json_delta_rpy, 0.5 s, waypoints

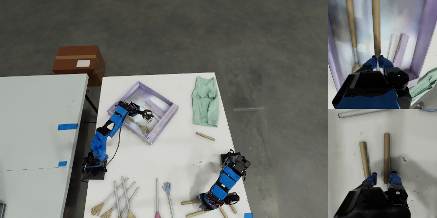R -172 -165 29, -16 15 -98, 98 12 -14, 32. L 270 143 86, 31 -22 -93, 77 -51 38, 8. Camera -162 14 911, 47 -1 -88, 0 -100 1

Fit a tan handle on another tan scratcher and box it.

{"right": {"position": {"x": 4.0, "y": 0.0, "z": -18.0}, "rotation": {"roll": 1.6, "pitch": 1.9, "yaw": -0.2}, "grip": 0.25}, "left": {"position": {"x": 0.0, "y": 0.0, "z": -64.0}, "rotation": {"roll": 3.5, "pitch": 4.7, "yaw": -1.1}, "grip": 0.00}}
